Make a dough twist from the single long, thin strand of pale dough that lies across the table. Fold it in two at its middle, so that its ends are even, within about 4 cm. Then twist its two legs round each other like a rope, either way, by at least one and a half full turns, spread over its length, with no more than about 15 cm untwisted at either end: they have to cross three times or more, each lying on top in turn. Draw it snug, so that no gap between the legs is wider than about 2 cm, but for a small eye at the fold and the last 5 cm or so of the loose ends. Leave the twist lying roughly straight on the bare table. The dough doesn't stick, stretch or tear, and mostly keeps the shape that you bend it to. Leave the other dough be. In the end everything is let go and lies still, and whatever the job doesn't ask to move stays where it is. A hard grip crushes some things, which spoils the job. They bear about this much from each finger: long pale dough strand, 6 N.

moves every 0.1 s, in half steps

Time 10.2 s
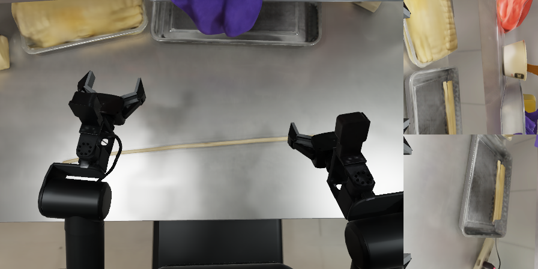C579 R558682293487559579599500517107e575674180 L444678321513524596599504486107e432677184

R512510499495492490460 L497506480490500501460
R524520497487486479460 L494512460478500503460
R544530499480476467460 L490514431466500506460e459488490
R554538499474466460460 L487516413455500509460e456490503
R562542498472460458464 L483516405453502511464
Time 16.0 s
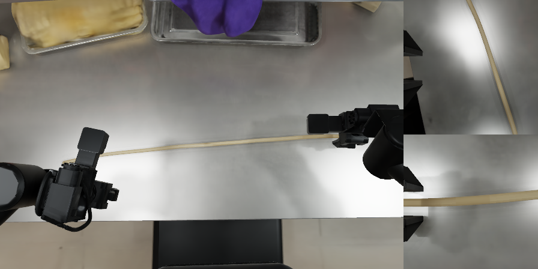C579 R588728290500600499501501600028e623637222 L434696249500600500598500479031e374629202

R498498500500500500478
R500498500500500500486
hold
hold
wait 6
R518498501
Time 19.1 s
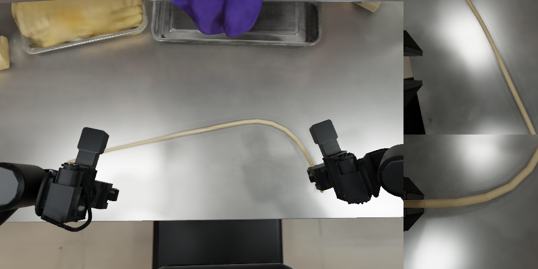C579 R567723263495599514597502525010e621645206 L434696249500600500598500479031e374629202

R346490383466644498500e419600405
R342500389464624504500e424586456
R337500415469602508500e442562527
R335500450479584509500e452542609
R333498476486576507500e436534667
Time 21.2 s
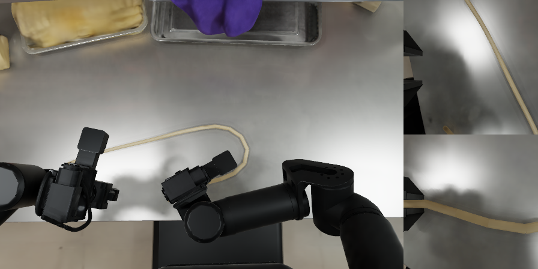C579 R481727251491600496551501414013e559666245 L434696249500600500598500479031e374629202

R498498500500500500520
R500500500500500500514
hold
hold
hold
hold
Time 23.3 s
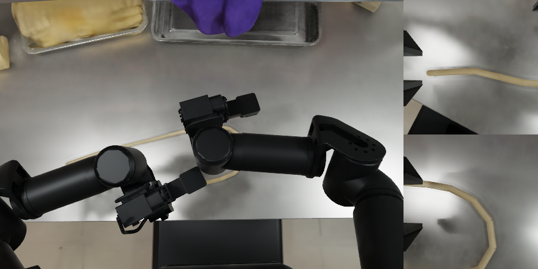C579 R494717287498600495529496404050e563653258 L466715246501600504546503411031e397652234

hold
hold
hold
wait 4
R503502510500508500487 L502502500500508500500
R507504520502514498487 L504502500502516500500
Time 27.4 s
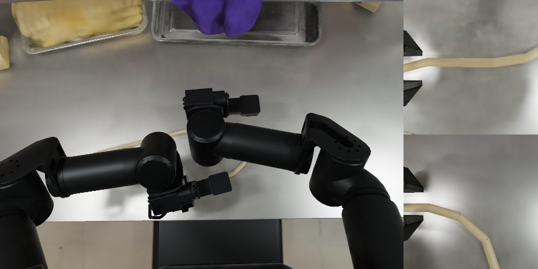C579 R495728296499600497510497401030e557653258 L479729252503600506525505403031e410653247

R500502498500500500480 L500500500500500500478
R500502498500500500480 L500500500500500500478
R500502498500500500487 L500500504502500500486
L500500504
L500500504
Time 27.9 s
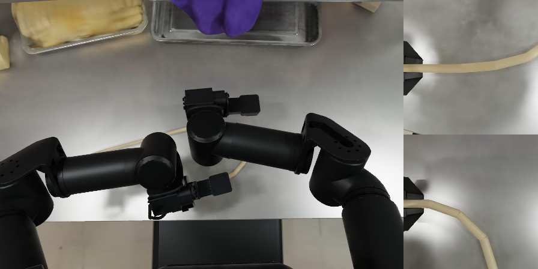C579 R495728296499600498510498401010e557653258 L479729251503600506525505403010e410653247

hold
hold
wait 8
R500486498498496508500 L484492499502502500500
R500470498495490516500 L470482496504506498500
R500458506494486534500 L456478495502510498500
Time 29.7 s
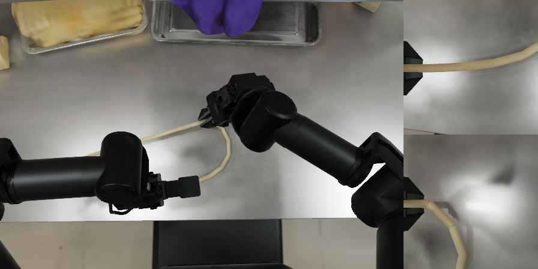C579 R493716296448584484534503406010e580659248 L459724253503600506511506401010e393637245

R500486508507480545500 L423488520496516504500e447412489
R503492510514478537500 L419490523496518504500e451408487
R501494514522472531500e493516482 L416492527496518504500
R501498516528470528500e479516489 L418494525496516504500
R497504512533468524500 L431496522496512504500
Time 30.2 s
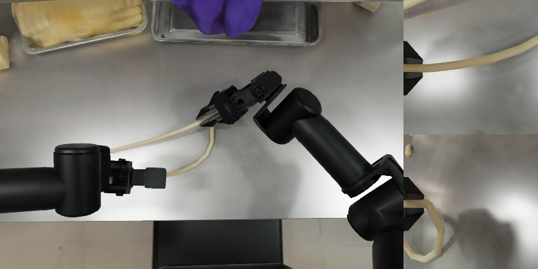C579 R492714297429567480553533422010e580663242 L440722260502600502495503400010e382618239

R499508514537466516500 L439498523496510504500
R497508516539466512500 L446498525498510502500
R495508516541464510500e470482536 L449498523498508502500
R497510514542464508500e468478540 L453498521498506502500
R495506514539466510500 L455498521500506502500
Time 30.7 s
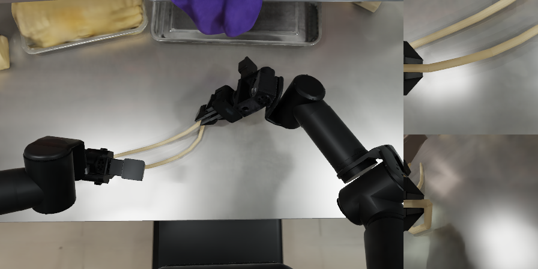C579 R491718299427565480567563460010e574659250 L428721267501600501486501401010e377611232

R497510512540464508500 L459500518500506502500
R497512510542462506500 L461500512498506502500
R497512512542462506500 L463500510498506502500
R497516510542464504500 L465500510500504500500
R500516508532472502500 L472500506500504500500e492506473
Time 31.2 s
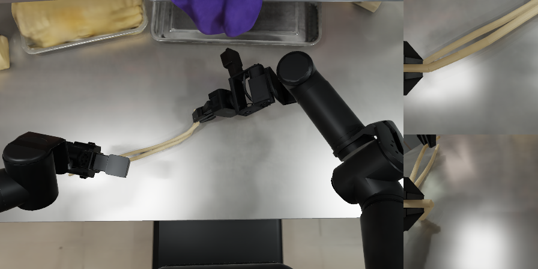C579 R490721300428566480567574505010e570652259 L420721270501600501480501402010e375610226

R502514504524478499500 L478500503
R506510504514488497500 L488500501
R504506500504496498500 L494500500
R506502502
R506502502
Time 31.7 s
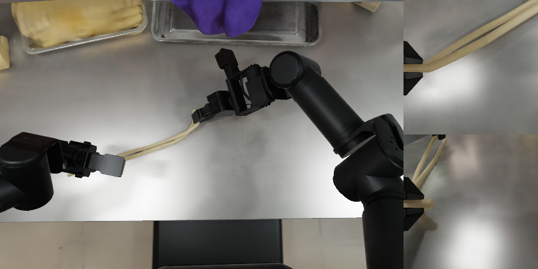C579 R489723300429568480565574518010e570650260 L417721270500600501480501402010e374611223

R504502502
R504502502
R504502502
R504502502
hold
hold
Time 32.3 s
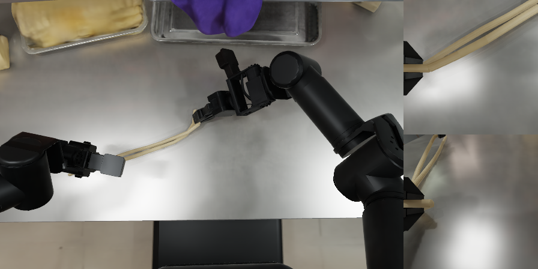C579 R490723300430568480566573519010e570650260 L417721270500600501480501402010e374611223

hold
hold
R494498500 L488504495498494500500
R492498498 L478508491498490500500
R490498497 L478508491500492502500
R488498495 L486512493500494500500
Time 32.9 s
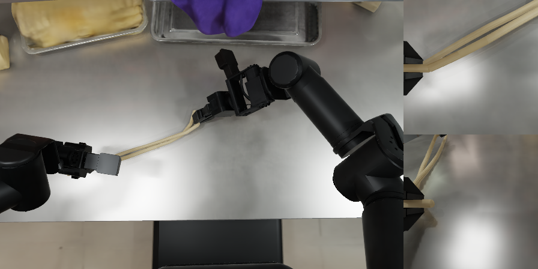C579 R490723300430569480566573519010e570650260 L414722270500600500485500401010e373611221

R488498497 L492516494
R488496495 L492518494
R488496495 L494516494498498500500
R490496495 L496512494
R492496498e506492506 L498510496
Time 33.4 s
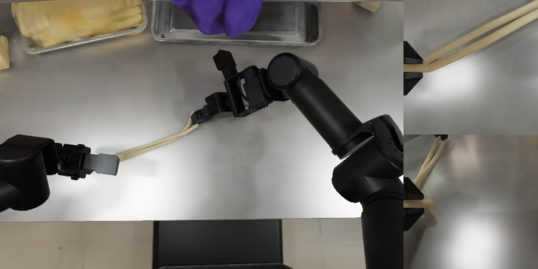C579 R489724300430569480566572519010e569651259 L412725269500600500487500401010e374611222

R492496500e506490506 L500508498
L502508498
R496498498 L502508496
R496498498 L502506496
R496498498 L502504498
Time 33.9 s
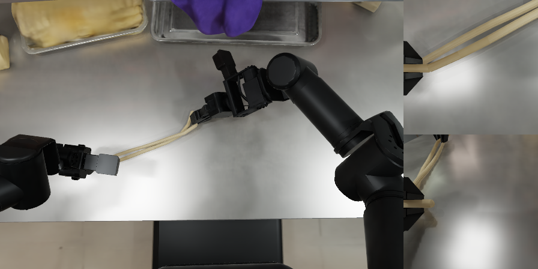C579 R488723300430569480566573519010e570650260 L412727269500600500487500401010e374612223

L502504498
L502502496
L502502496
L504502496
L504502496
L502502496
L502502496
L504502496
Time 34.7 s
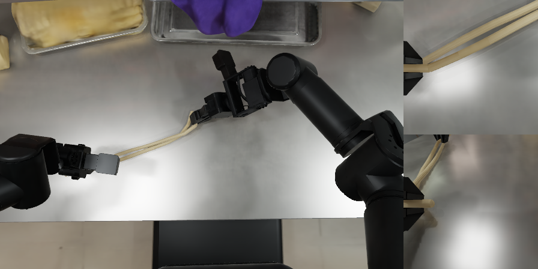C579 R488723300430569480566573519010e570649261 L412727269500600500487500401010e374612223

R500496500506492502500 L504498496
R502494502512484503500 L502492496
R510490505526466505500 L504494496
R516486507538450508500 L504498498
R517482511542448508500
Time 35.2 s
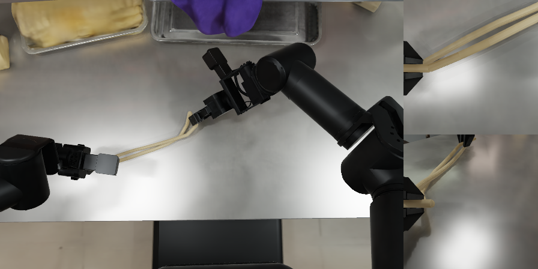C579 R488721299430567475553572545010e571645263 L412726269500600500487500401010e374612222

R517484511540450508500
R516494507522472503500 L502504498
R512502507506494498500 L502506498
R510504507 L502508496
R508504506 L500508496
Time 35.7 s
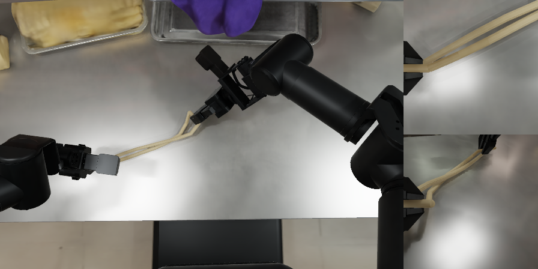C579 R489718300433568471537565566010e573641265 L413726269500600500487500401010e374612223

R508504508 L500506496
R508504508
R508504506
R506502504
R506502504 L500502496
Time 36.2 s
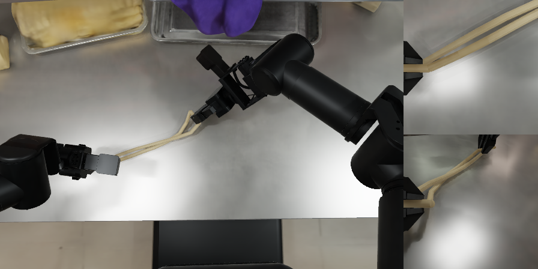C579 R489719300433569471538565566010e573641265 L413727269500600500487500401010e374612223

R504502502 L500502496
L500502496
L500502496
L500502496
L500502496
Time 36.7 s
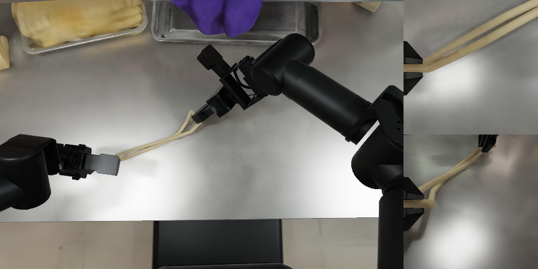C579 R490719301433569472538564566010e574641265 L413727269500600500487500401010e374612223

R496492494514488507500 L500502496
R495486486527476512500 L500502496
R494478470547458519500 L500502496
R488472457561444526500 L500502496
R489470449563438528500 L500502496
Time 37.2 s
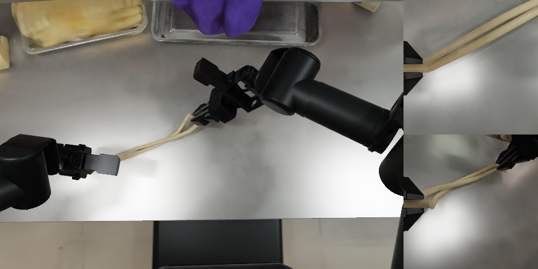C579 R489715299432570478510540591010e584640262 L413727269500600500487500401010e374612223

R491472447563440526500 L500502496
R493474450563440524500 L500502496
R499476452563440522500e537502476 L500502498
R503480456565440520500e533504476
R504482458565444520500
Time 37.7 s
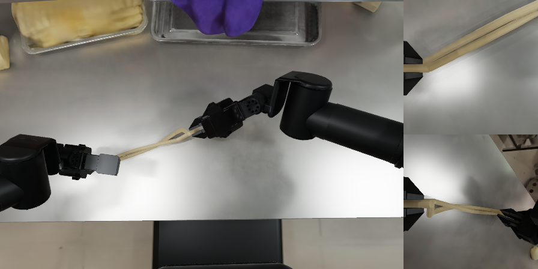C579 R488707290429568483452470583010e596638257 L413727269500600500487500401010e374612223

R504482462565444520500
R504484462565442518500
R504486470567442514500
R504488472567444514500
R501488476567442512500
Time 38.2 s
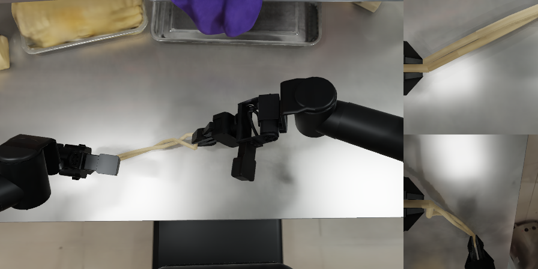C579 R489704284426567489433430523010e599635257 L413727269500600500487500401010e374612223

R499492476568442510500
R495492478568442510500e502494502
R495492476568440510500e504496498
R493492480565442512500
R495494480566442510500
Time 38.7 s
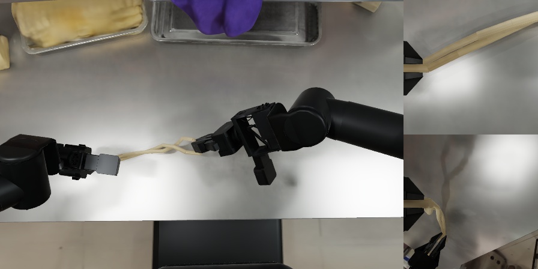C579 R489702279426566493452440436010e601632257 L413727269500600500487500401010e374612223

R495498482568442510500
R495502484566440510500
R497506484566440510500
R497508488565442512500
R499514486565442512500
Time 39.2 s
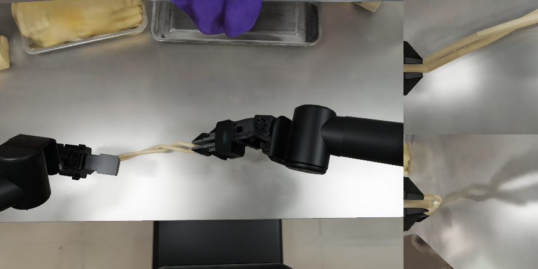C579 R489703278423563494498488401010e603630257 L413727269500600500487500401010e374612223

R501518486566442510500
R505526486566444510500
R506530492568444510500
R508536492568446510500
R506534496567446512500
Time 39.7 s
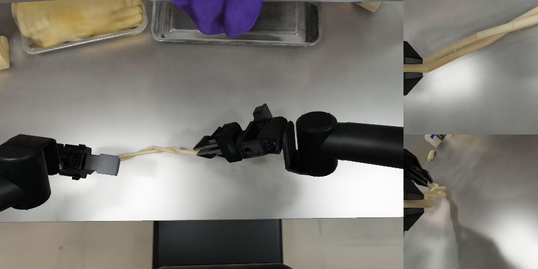C579 R491710276420560494544552427010e603630257 L413727269500600500487500401010e374612223

R508542494570446510500
R510546499572446508500e278326640
R526554501568448500500e257350608
R549564515566452496500e278402559
R549550521545468485500e367446520
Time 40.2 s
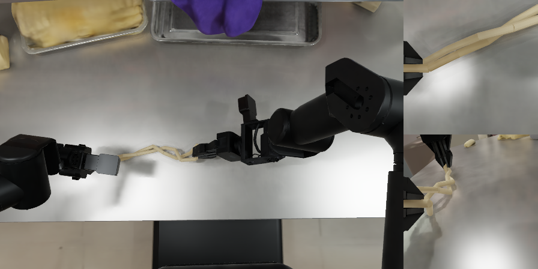C579 R489719275416553493554582482010e564608277 L413727269500600500487500401010e374612223

R530534506517486475500
R512518501508496470500
R504514498510494465500e484470499
R500508498512490463500e490472499
R496504498510492467500
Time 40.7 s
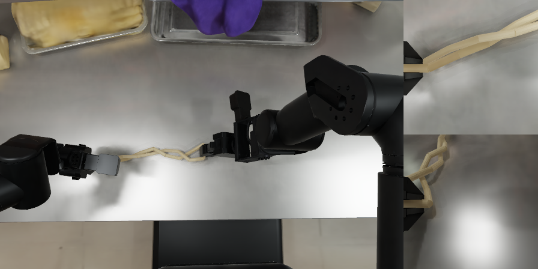C579 R494726277439579494579561500010e556601277 L413727269500600500487500401010e374612223

R496502496507492474500
R496500496505494480500
R496500496503496490500
R496500496
R496500496
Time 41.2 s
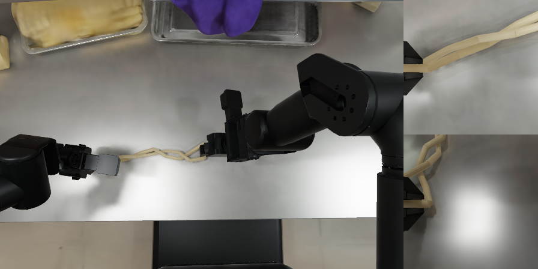C579 R494726277449586495586551505010e554598277 L413727269500600500487500401010e374612223

R496500496
R496500496
R496500496
R496500496
R496500496
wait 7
R502500502500502500512 L500502498500500500520
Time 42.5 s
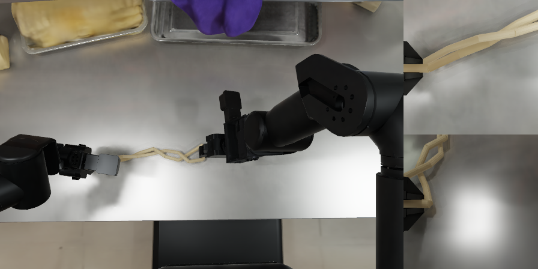C579 R494726276449586495586551505012e554599277 L413727269500600500487500401013e374612223

R502500502500502500512 L500502498500500500520
R502500502500500500509 L500502496500500502515
hold
hold
hold
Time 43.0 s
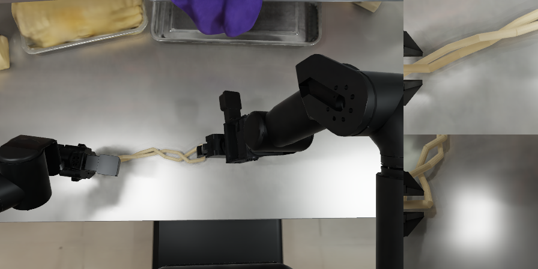C579 R494726276449586495586552504022e554598277 L412727269499600500487500401030e374612222

hold
hold
R510488501500502500500 L500480500
R516474501498504500500 L500460500
R526452503496508498500 L486438493502492500500
R530438504494512498500 L471424484502486500500
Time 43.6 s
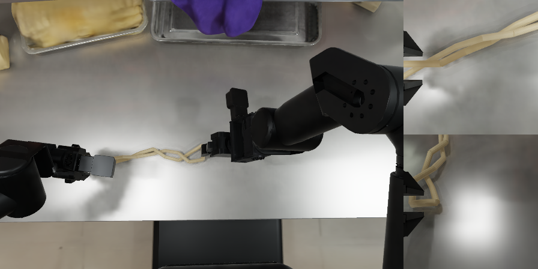C579 R498720276449586495586551499022e558592276 L410718266498600499489499401030e372612212

R528428506492514500500e555442487 L456428471502478498500
R524426505490516499500e559444483 L446436465504474498500
R520424505492518502500 L440440461504470498500
R518424503492516500500 L438442458504472498500
R516440503494512500500 L448454467502478500500e521490421
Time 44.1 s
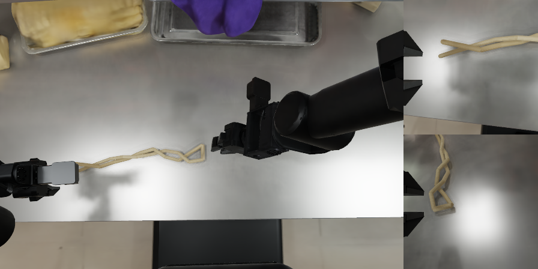C579 R504702277449586495585549483022e570579272 L396703256500600500511500401030e375619180

R510454505496508502500 L459466474502482500500e513484451
R504478498 L479480487502492502500
R502492500 L492494496
hold
hold
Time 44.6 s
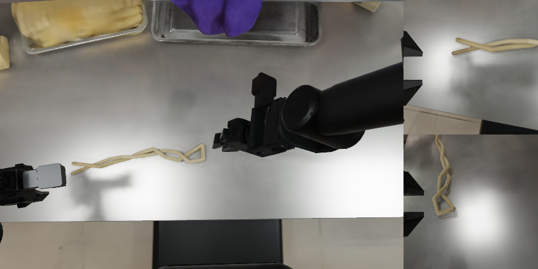C579 R505698278448586495584550480022e573575270 L393700253499600501516501401030e376617175

hold
hold
hold
hold
hold
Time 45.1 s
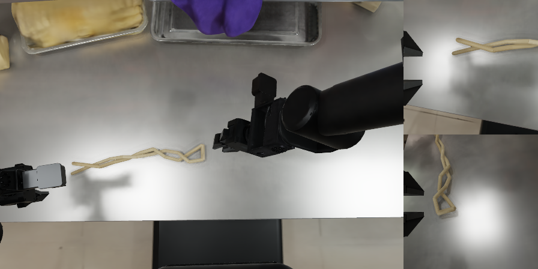C579 R505698277449586495585550480022e573575270 L393700253499600501517501401030e376617175

hold
hold
hold
hold
hold
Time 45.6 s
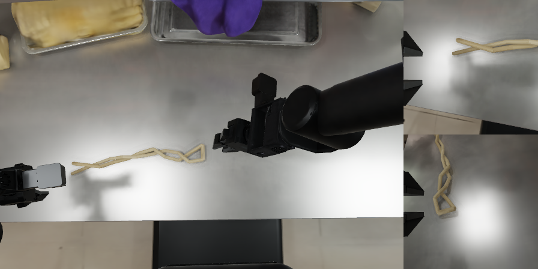C579 R505698277449586495585550480022e573575270 L393700253499600501517501401030e376617175

done
